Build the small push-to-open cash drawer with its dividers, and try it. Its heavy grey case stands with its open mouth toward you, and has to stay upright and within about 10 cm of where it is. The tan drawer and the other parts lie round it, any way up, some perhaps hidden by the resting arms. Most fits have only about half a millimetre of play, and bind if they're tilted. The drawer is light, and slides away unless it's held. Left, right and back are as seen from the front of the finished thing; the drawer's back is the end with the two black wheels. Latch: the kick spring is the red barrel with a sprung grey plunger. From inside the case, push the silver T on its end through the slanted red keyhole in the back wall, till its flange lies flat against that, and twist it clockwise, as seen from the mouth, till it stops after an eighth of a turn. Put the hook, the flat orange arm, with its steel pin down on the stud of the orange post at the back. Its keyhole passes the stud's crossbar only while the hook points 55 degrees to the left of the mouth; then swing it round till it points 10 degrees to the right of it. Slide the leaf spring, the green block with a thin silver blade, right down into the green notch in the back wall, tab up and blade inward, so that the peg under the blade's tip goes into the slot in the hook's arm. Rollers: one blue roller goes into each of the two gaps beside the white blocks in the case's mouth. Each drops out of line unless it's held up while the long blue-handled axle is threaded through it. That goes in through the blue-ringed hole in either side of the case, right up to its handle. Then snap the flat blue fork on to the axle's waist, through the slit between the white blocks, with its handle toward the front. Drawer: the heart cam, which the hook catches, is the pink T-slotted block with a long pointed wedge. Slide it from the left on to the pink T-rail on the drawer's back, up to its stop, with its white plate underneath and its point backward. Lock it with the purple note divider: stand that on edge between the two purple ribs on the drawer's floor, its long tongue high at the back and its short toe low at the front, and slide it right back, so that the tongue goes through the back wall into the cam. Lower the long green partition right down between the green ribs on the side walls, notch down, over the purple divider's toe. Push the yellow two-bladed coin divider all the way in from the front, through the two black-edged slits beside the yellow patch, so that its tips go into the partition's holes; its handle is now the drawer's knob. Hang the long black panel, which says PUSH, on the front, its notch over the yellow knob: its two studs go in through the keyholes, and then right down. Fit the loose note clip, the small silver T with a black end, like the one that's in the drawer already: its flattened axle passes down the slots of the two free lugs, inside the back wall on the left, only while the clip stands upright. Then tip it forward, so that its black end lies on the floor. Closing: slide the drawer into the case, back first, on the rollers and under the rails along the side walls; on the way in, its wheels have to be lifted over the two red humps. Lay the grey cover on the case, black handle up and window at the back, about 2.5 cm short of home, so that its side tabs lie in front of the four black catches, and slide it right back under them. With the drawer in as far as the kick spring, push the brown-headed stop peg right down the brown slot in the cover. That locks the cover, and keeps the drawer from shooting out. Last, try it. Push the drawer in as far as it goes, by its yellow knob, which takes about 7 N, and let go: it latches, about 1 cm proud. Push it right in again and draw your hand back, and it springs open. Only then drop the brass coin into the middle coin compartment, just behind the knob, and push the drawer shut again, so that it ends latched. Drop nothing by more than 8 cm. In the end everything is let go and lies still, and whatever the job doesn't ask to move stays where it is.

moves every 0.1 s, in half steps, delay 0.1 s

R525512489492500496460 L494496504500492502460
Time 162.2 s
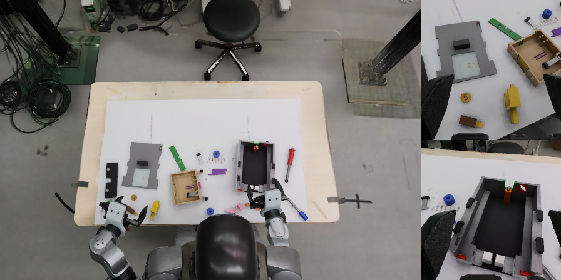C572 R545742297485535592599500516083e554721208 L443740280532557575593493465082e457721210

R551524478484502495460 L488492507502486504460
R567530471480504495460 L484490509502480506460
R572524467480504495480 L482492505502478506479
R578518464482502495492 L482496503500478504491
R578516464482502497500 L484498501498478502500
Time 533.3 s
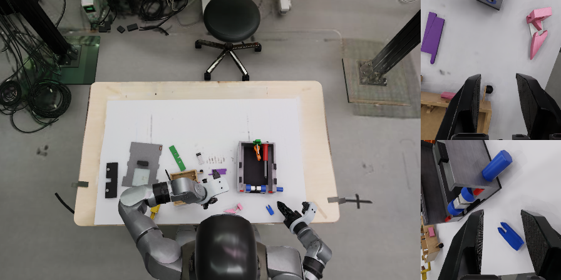C572 R565770280464561570563572470032e564722215 L507761286542590506535490407031e449703273

R497504480514470465500 L442478509479474473500
R497506480514470465500 L440478509479474475500
R499506480514468463500 L432482511479470477500
R499506478514468463500 L432482511479470477500
R501504478514468463500 L429482513483466479500
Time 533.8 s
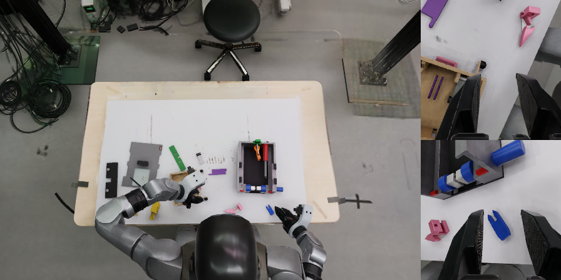C572 R564771277463562569582556494032e565719210 L495757285560580499547464419031e437697262

R499506478512468463500 L430480511483464477500
R499504478514468463500 L432480511485462479500
R499506476514468463500 L430480511485462479500
R499506476514468465500 L428480511487460481500
R501508476512468463500 L424482512487458483500
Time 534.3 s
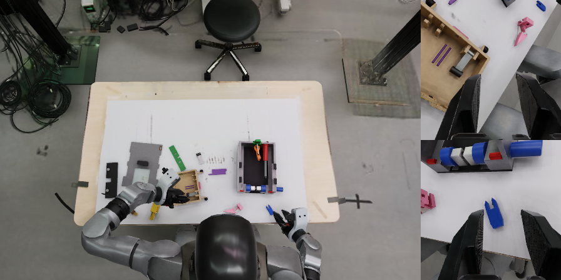C572 R563771273463562569592531522032e565716207 L482754285574567505556442441031e432692252

R501508474512468463500 L422482510489456484500
R501508472512470463500 L422482510491454486500
R501508472512470465500 L420480508495454488500
R501508472512468463500 L420482508496452490500
R501508478507478476500 L418482506498452494500
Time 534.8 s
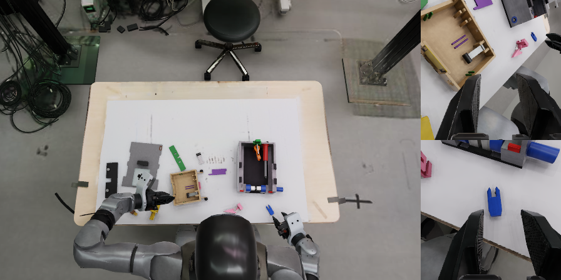C572 R562771270463563568590507543032e565714205 L470750285579557522561430462031e430687245

R501508484501490486500 L416482504498450498500
R503508488496498494500 L414482502502450504500
R503508488496500496500 L416482502504450506500
R503506488 L418482498509452512500
R505506488 L420474506513452515500
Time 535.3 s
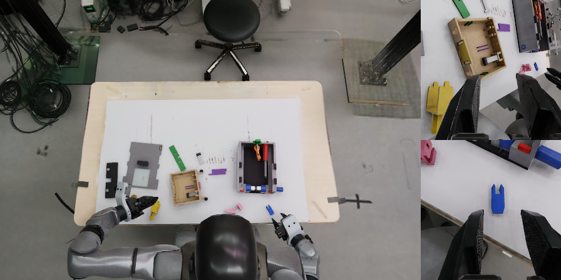C572 R562771269463564567587499549032e565714205 L456749282570555546567427487031e430681239

R505506488 L420450536527458527500e504484418
R505508488 L419432558540462536500
R505508488 L422434552538472546500
R504506490 L446450541532484545500
R504504492 L469478516515492529500e510510457
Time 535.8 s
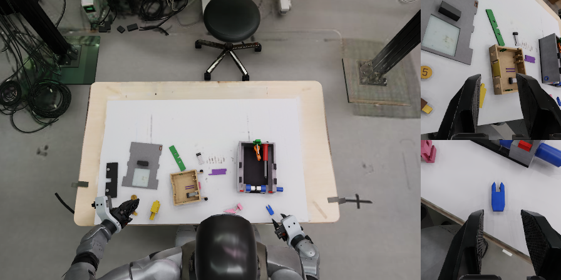C572 R562772269463564567587499549032e565714204 L441743282541556572580440501031e431679223

R504504492 L476490503509496530500e510512461
R504504492 L476498493506498534500
R504504492 L481504489501500528500
R504504492 L486500493504504532500
R504504492 L490498492504506538500
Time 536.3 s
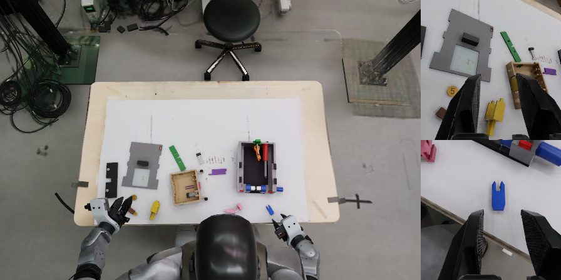C572 R562772269463564567587499549032e565714204 L435739283525554580591459499031e434681214

R504504494 L500500492504510542500
R504504496 L506500494502514538500
R504502496 L510504496502514532500
R502502498 L508506494499512528500
L508506494499512528500
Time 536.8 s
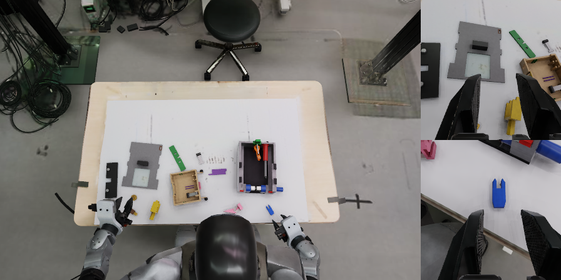C572 R562772268463565566587499549032e565713204 L436738283518555581598481491031e435680212

L510508490497512526500
L508508492497510522500
L504508492495506514500
L500510492494502508500
L496510494494500504500e502500498
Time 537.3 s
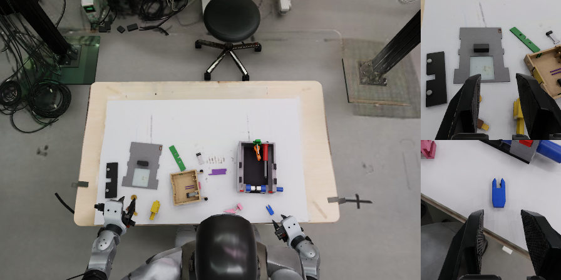C572 R562772268463565566587499549032e565713204 L439738282516556581599495484031e436679211

L496508494494500504500
L496512492492500504500
L498512492492502504500
L496512494494502502500
L496510494494500502500
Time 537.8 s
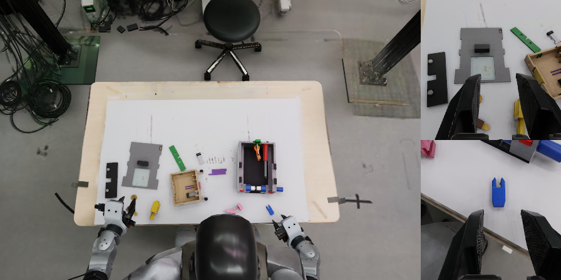C572 R562772268463565566587499549032e565713204 L439737283515556582599496485031e436680210

L494512492492500502500
L496510492492500502500
L496510492494500504500
L496510494494500504500
L496512492494500502500
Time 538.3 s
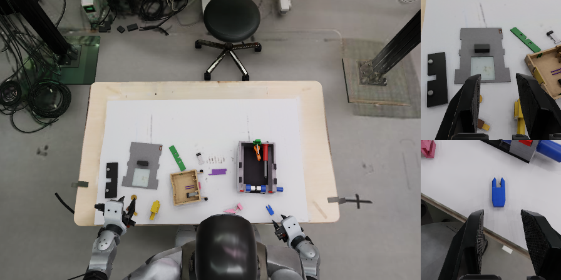C572 R562772268463565566587499549032e565713204 L439737283515556582599496485031e436680210

L496510494494502502500
L496510494494502502500
L496510494492500502500
L496510494492500504500
L496510494494500504500
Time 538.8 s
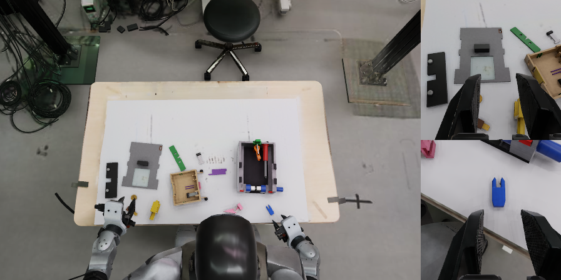C572 R562772268463565566587499549032e565713204 L439737282515556582599496484031e436680210

L496510494494500502500
L496510494494500502500
R494510510 L496512492492500502500
R489520521 L496512492492500502500
R487520519 L496512492492500502500
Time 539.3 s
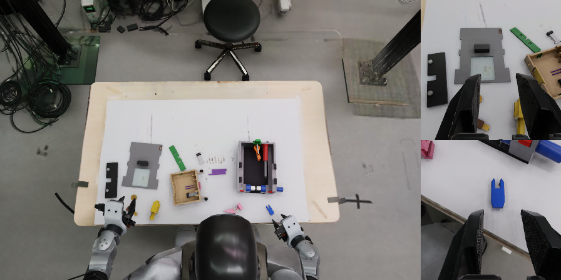C572 R562773269464565567587498549032e565714205 L439737283515556582599496485031e436680210

R487520515 L496510494494500502500
R489520515 L496510494494500502500
R489520517 L496510492494500502500
R490516510 L496512492492500504500
R490512508 L496512494492500504500
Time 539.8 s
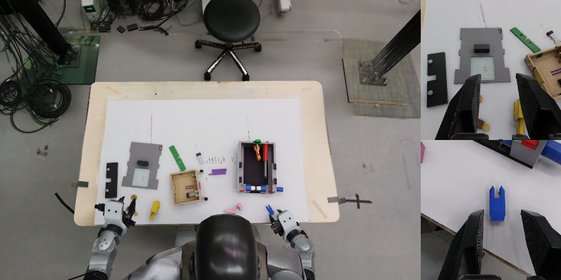C572 R560776273464565567587498549032e564718208 L439737283515556582599496485031e436680210

R490512510 L496512494492500502500
R490510510 L496510494494502502500
R490510508 L496510492494502502500
R490510508 L494510492494500502500
R492508508 L494510494494500502500
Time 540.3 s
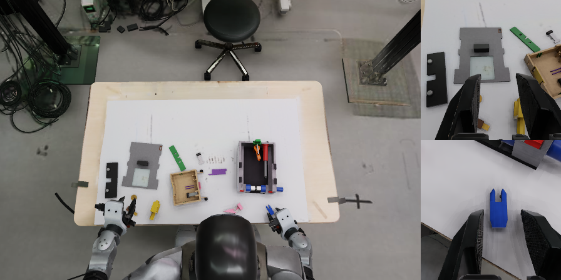C572 R559778275464566567587498549032e564719210 L439737283516556582599496484031e436680210

R494506504 L494510494494500502500
R494504502 L496510494494500504500
R494502502 L496510494494500504500
R494502502 L496510494494500502500
R494502502 L496510492492500502500
